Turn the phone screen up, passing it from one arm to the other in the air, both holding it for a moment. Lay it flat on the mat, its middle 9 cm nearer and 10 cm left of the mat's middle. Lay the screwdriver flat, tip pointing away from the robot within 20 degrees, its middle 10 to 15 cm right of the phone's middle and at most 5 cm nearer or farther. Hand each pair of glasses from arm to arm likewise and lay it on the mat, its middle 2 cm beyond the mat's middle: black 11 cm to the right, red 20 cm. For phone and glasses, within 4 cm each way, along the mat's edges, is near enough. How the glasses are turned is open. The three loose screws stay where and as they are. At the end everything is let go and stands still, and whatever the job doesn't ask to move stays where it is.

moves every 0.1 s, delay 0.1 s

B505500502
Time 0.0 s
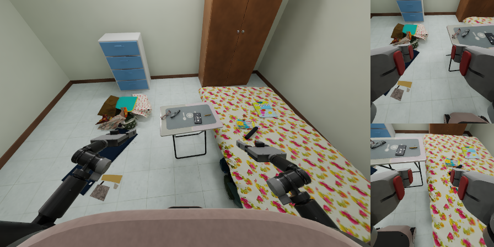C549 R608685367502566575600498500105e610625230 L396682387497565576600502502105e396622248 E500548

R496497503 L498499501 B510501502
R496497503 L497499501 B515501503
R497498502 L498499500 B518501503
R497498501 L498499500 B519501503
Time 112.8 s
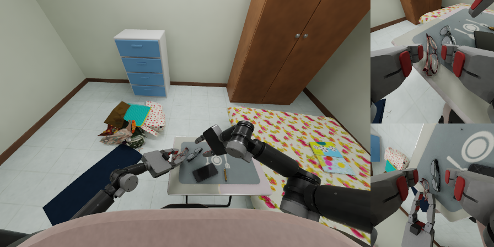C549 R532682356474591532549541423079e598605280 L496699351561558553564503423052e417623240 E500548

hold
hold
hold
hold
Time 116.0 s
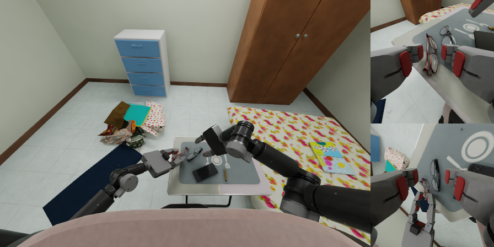C549 R532682356474591532549541423079e598605280 L496699351561558553564503423055e417623240 E500548

hold
L500502501500500500496
L500504501
L500504501
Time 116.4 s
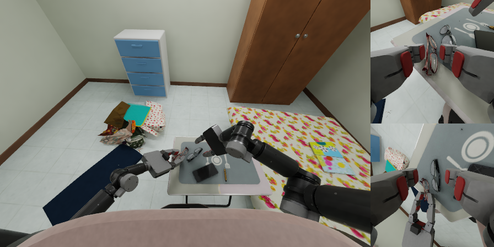C549 R532682356474591532549541423079e598605280 L497700351561558553564502423051e417623241 E500548

L500503500
L500503500500501501492
L500503500500501501494
L501502501500500500496
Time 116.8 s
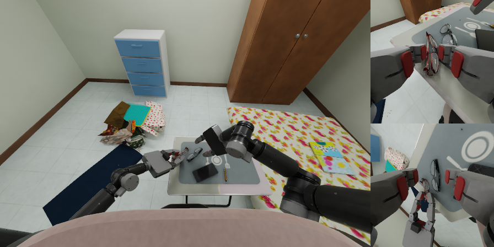C549 R532682356474591532549541423079e598605280 L497701352561559553564503423041e417623241 E500548

L502502501500500500493
L502502502
L502502502500500500492e496500504
L500500500500500500494
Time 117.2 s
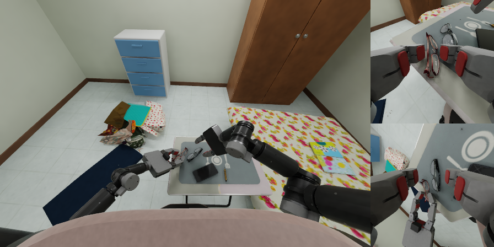C549 R532682356474591532549541423079e598605280 L497701352561559553564503423030e417623242 E500548

L500500500
L501501501500500500508
hold
L497497497
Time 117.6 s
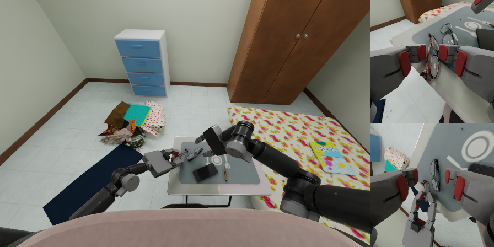C549 R532682356474591532549541423079e598605280 L497701352561559553564503423023e416623242 E500548

L496497496500500500506
L498499499
hold
hold
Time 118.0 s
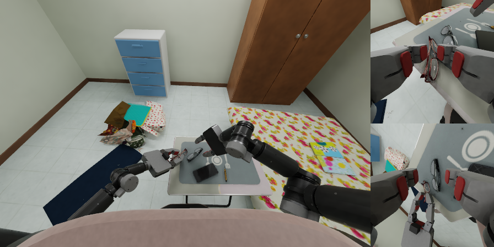C549 R532682356474591532549541423079e598605280 L496699352561558553564504423024e415623241 E500548

hold
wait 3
L499500499500500500515
L498500499500500500515
L499500499500500500515
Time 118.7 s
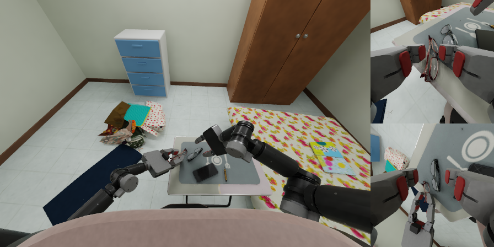C549 R532682356474591532549541423079e598605280 L496700352561559553564503423037e415623241 E500548

L500500500500500500511
hold
hold
hold
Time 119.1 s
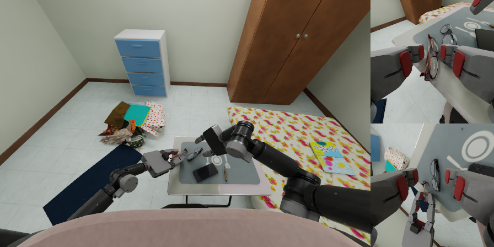C549 R532682356474591532549541423079e598605280 L496700352561559553564503423046e415623241 E500548

hold
hold
hold
hold
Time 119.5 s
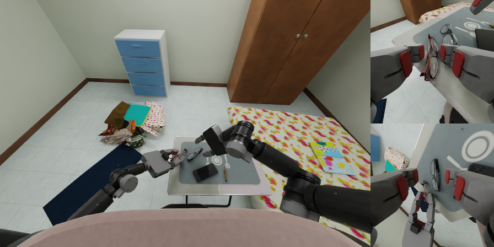C549 R532682356474591532549541423079e598605280 L496700352561559553564503423047e415623241 E500548

hold
hold
hold
hold
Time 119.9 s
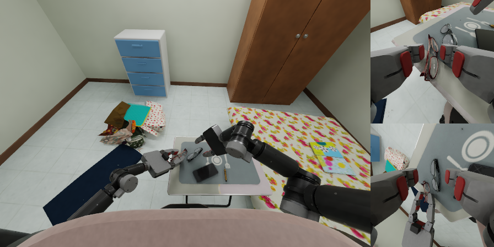C549 R532682356474591532549541423079e598605280 L496700352561559553564503423047e415623241 E500548

hold
hold
hold
hold
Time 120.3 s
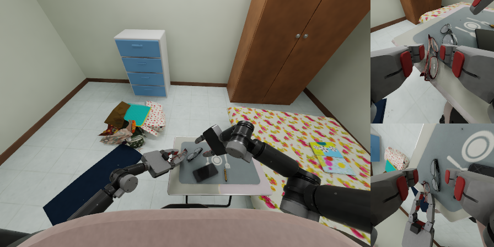C549 R532682356474591532549541423079e598605280 L496700352561559553564503423047e415623241 E500548

hold
hold
hold
hold
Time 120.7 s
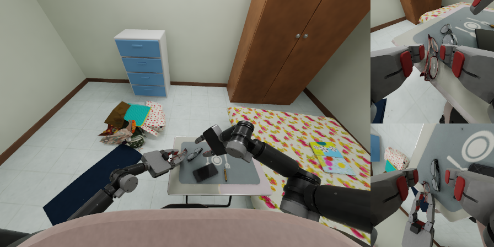C549 R532682356474591532549541423079e598605280 L496700352561559553564503423047e415623241 E500548

hold
hold
hold
hold
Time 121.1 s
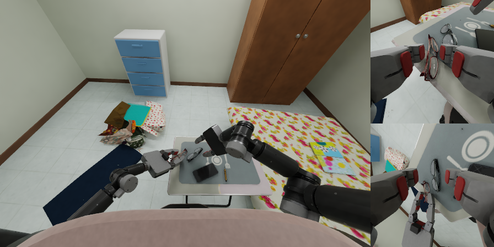C549 R532682356474591532549541423079e598605280 L496700352561559553564503423047e415623241 E500548

hold
hold
hold
hold
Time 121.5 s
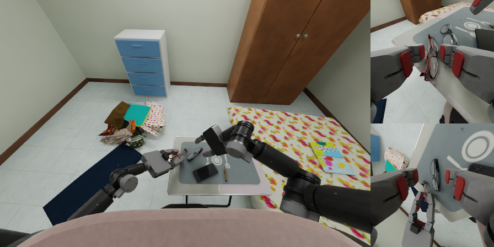C549 R532682356474591532549541423079e598605280 L496700352561559553564503423047e415623241 E500548

hold
hold
hold
hold
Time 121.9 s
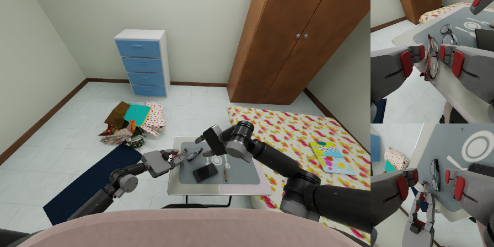C549 R532682356474591532549541423079e598605280 L496700352561559553564503423047e415623241 E500548

hold
hold
hold
hold
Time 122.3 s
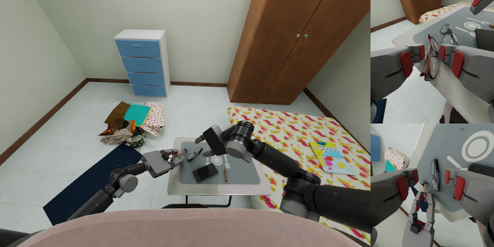C549 R532682356474591532549541423079e598605280 L496700352561559553564503423047e415623241 E500548

hold
hold
hold
hold
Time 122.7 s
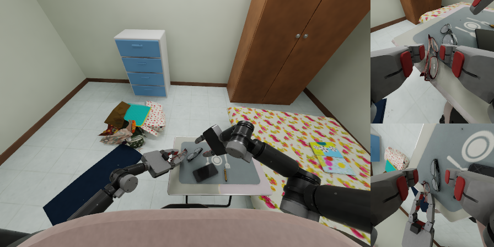C549 R532682356474591532549541423079e598605280 L496700352561559553564503423048e415623241 E500548

hold
L499500499
L499501499
L498502498500502500500
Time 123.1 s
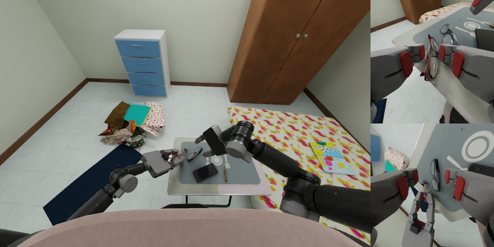C549 R532682356474591532549541423079e598605280 L495700351561559553564503423049e413623241 E500548

L496502497500504499500e481501509
L495502496500504500500
L495502496500504500500
L497501497500503500500
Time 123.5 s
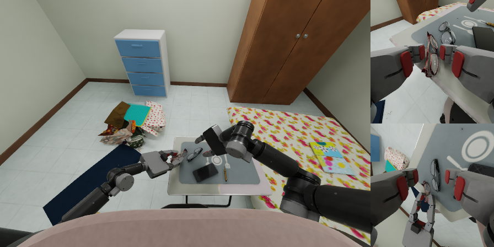C549 R532682356474591532549541423079e598605280 L494701349565558549559502420049e409623243 E500548

L497502499
hold
Le495500503
Le495500503
